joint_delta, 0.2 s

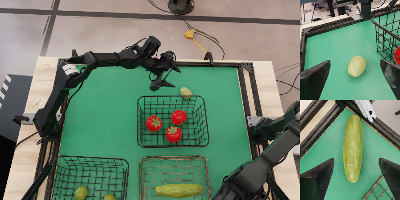R joints 46 100 72 -64 -24 -84, -265 -301 107, -26 -30 -92, -66 75 -6, 66. L joints 34 132 94 -3 45 37, 221 -85 120, -28 -85 -45, -93 35 -10, 72. Camera -290 41 1019, 41 -1 -91, 1 -100 2

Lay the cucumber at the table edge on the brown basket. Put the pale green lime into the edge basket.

R515511470548500525501 L513586497578550581499
